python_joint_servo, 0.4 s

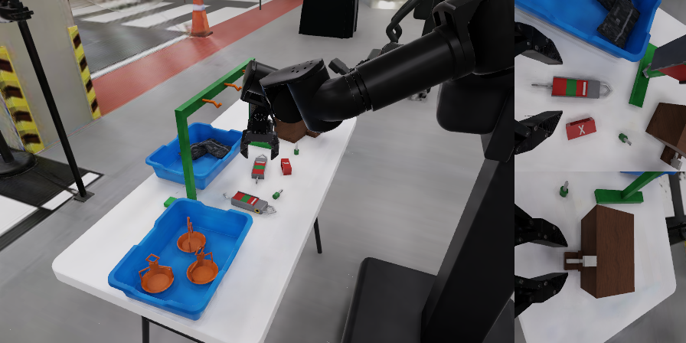R joints 24 -52 -1 -122 -83 36 -48, 373 -361 97, 56 -13 -82, -23 -97 0, 43. L joints -67 21 -84 -79 44 56 -21, 507 -5 88, 16 -35 -92, -94 -33 -4, 74. Camera 114 933 721, 32 -76 -57, -92 -39 0
right.servo_j([0.418, -0.912, -0.017, -2.136, -1.455, 0.621, -0.844])
right.gripper.move(0.043)
left.servo_j([-1.164, 0.374, -1.459, -1.386, 0.760, 0.970, -0.361])
left.gripper.move(0.074)

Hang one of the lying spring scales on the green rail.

right.gripper.move(0.042)
left.servo_j([-1.213, 0.301, -1.535, -1.261, 0.712, 0.960, -0.485])
